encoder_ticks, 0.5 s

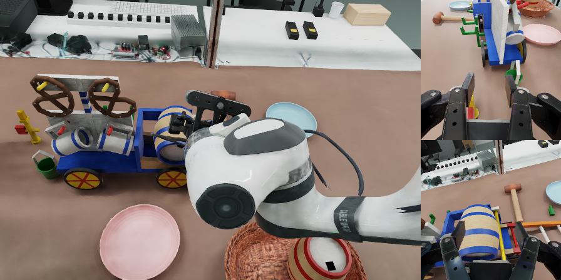R joints 114 36 -48 -99 -50 131 123, 357 116 282, 88 -1 -48, -11 -98 -18, 74. L joints 28 37 10 -92 -46 74 149, 495 670 193, -12 -90 -42, -99 13 0, 40. Camera -107 182 745, 65 -14 -75, -9 -99 10
3349,2453,1499,918,1484,3536,3442,74,2370,2467,2161,1001,1529,2893,3746,40

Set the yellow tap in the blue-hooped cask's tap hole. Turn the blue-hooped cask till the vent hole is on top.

3384,2572,1504,986,1435,3449,3419,74,2450,2656,2107,1162,1469,2851,3736,40
